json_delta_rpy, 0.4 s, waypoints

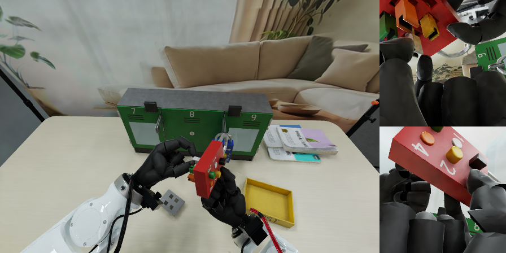R 367 -66 276, 52 1 85, -38 -89 24, 22, tips -4 -137 189, -3 -165 188, -20 -127 109, -5 -129 101, 11 -124 92. L 368 -15 315, -21 -83 52, 91 -36 -21, 10, tips -17 128 185, -22 148 180, -34 122 110, -15 126 104, -3 128 97. Camera 161 -12 613, 71 1 -70, 0 -100 -1

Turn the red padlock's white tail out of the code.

{"right": {"position": {"x": 0.0, "y": 0.2, "z": -0.2}, "rotation": {"roll": 0.0, "pitch": 0.1, "yaw": 0.0}, "grip": 0.00, "index": {"index_x": -0.3, "index_y": -0.5, "index_z": 0.3}}, "left": {"position": {"x": -1.1, "y": -0.9, "z": -0.8}, "rotation": {"roll": 0.0, "pitch": 0.0, "yaw": -0.2}, "grip": 0.00, "thumb": {"thumb_x": 0.7, "thumb_y": 1.0, "thumb_z": -0.5}}}
